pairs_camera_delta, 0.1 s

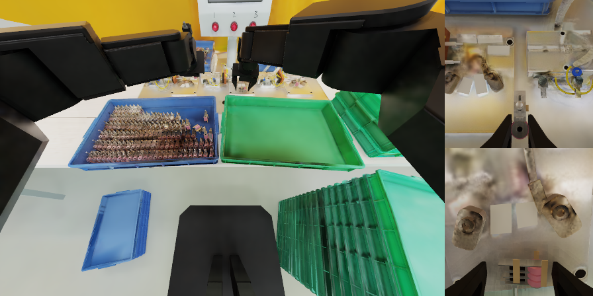R 91 -274 567, 1 37 93, 100 8 -5, 53. L -111 -300 499, 1 -17 98, 100 0 -1, 12. Base. Camera 379, 0 -50 -87

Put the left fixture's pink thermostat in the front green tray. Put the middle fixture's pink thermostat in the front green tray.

R: position x=+0 y=+0 z=+1 rotation rx=-0.1 ry=+0.0 rz=+0.1 grip=-2 | L: position x=+0 y=+0 z=+0 grip=-12 | base forward=+0 left=+0 turn_left=+0.0
